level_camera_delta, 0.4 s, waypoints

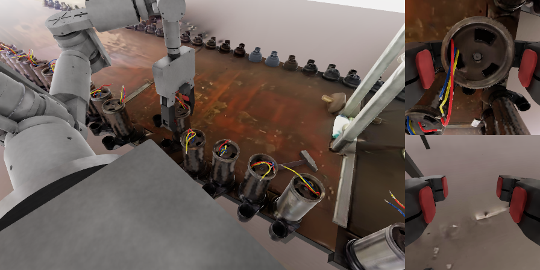R 590 941 -86, 57 66 49, 67 -2 -74, 106. L -97 583 619, -1 100 0, -57 -1 -82, 91. Base. Head 46 48. Camera 718, 0 74 67, 100 0 0

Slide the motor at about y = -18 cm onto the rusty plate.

R500500500500500500500 L510501520501501499497 B500500500
